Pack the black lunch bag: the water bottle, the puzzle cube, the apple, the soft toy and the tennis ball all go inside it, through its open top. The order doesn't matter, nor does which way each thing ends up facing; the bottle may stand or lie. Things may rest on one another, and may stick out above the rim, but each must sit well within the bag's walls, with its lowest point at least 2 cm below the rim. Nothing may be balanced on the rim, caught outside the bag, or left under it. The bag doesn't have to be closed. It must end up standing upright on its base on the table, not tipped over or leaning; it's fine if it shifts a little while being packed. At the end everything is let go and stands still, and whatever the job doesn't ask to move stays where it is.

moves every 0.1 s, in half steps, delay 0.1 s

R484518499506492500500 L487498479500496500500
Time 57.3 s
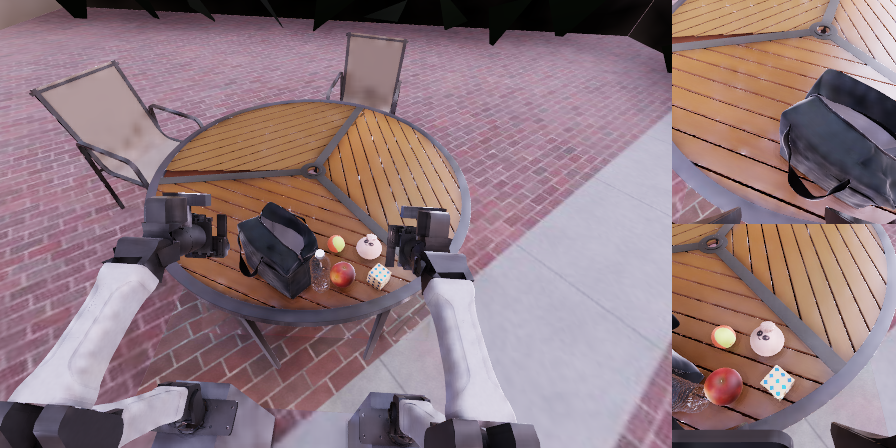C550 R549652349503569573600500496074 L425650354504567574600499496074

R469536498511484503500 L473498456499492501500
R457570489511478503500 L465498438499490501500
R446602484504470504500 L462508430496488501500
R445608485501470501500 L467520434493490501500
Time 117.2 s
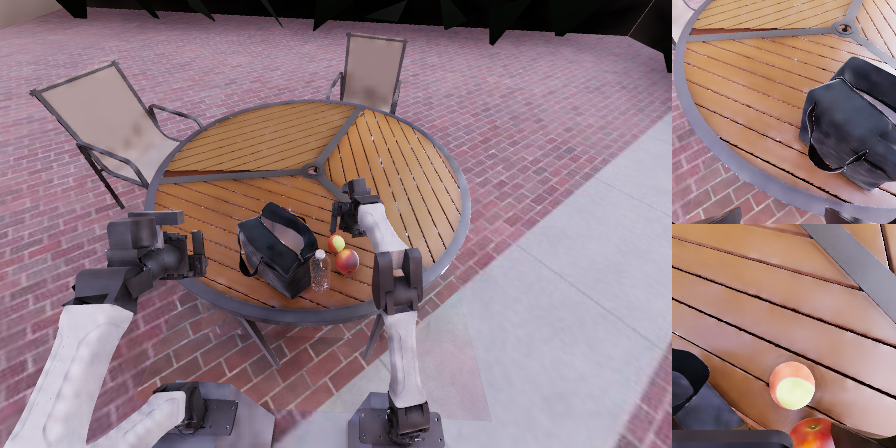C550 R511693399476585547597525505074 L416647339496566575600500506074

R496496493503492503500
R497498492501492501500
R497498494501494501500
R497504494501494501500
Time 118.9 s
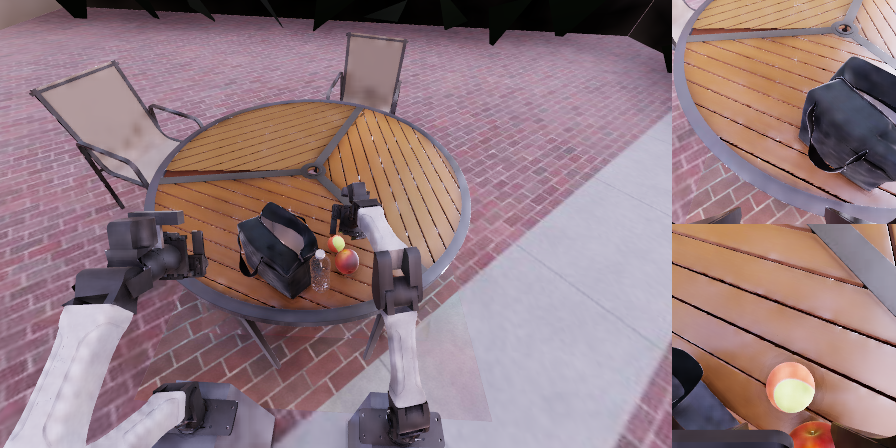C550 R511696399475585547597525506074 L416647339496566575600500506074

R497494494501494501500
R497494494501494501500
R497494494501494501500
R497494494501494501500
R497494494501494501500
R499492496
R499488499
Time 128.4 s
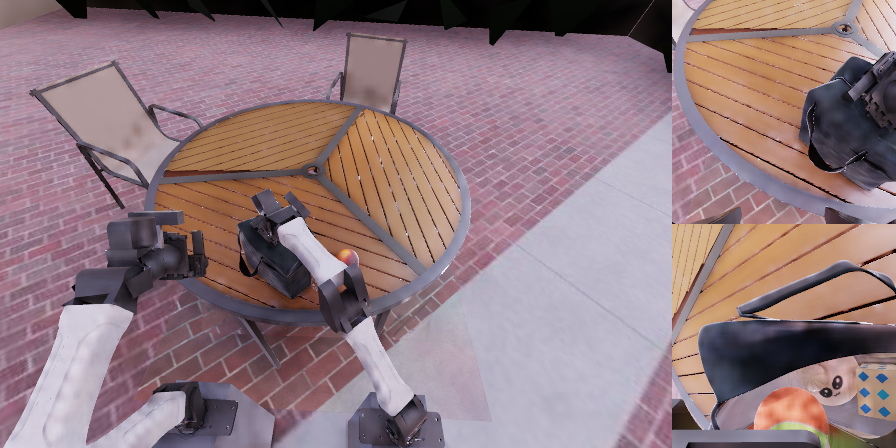C550 R446681388476576560570557456061 L416647339496566575600500506074

R493560504490494504490
R494558503489494503490
R496554501490494502490
R497548503493494501490
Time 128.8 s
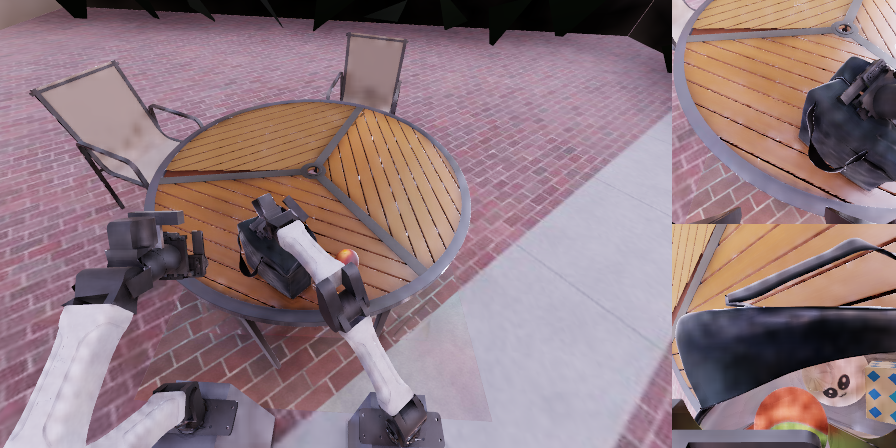C550 R444687388473577558569558457061 L416647339496566575600500506074

R499542504494496503490
R501542504493496501490
R504540504494496500490
R504532504494496500514
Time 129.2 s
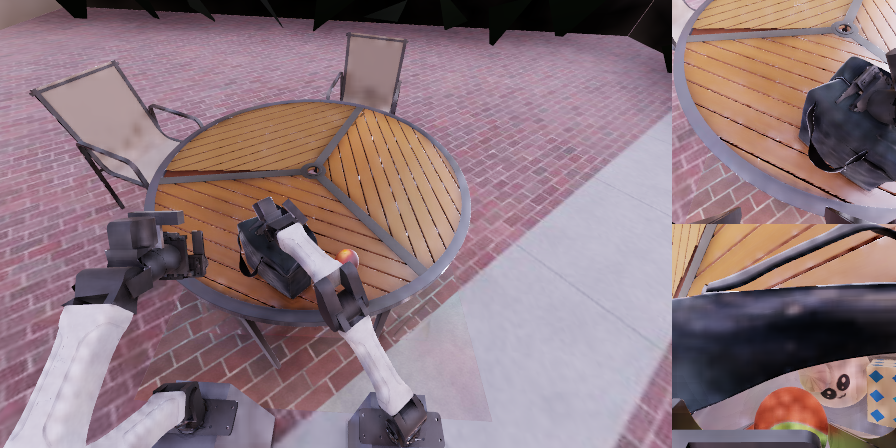C550 R443690388471577557569558457061 L416647339496566575600500506074

R507528501496496499514
R509524503496496499513
R509524503
R507516504
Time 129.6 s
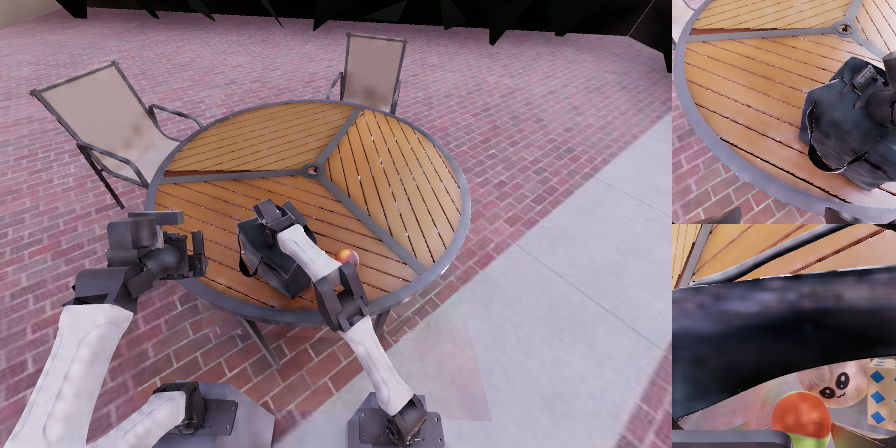C550 R442691388470577556569558457074 L416647339496566575600500506074

R507516504
R509516506
R509516506
R509516506
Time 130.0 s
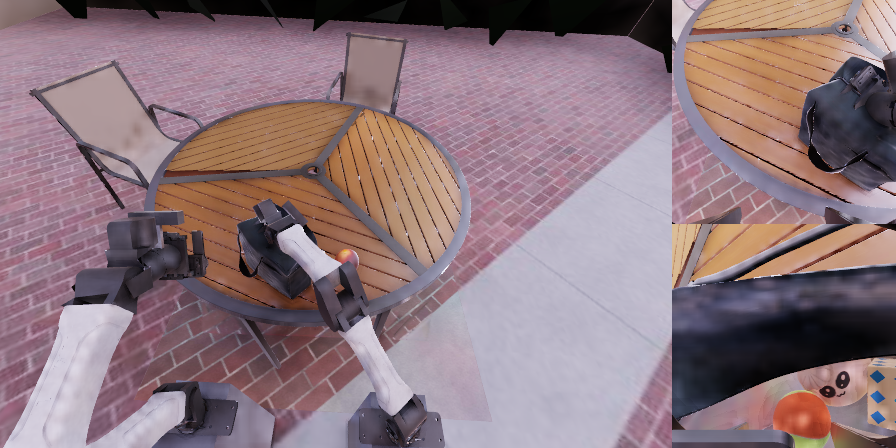C550 R442691388470577556569558457074 L416647339496566575600500506074

R509516506
R509516506
R509516506
R509516506
R509516506
R509516506
R509516506
R507516504
R506516503
